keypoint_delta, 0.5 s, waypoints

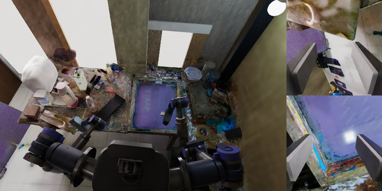R 212 1253 563, 0 100 8, 38 -8 92, 52. L -519 1276 489, -65 75 7, 69 63 -36, 40. Camera 1371, 2 85 53, 100 -2 0

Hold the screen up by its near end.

R427536445522497477476507488 L498500502497497501504503498
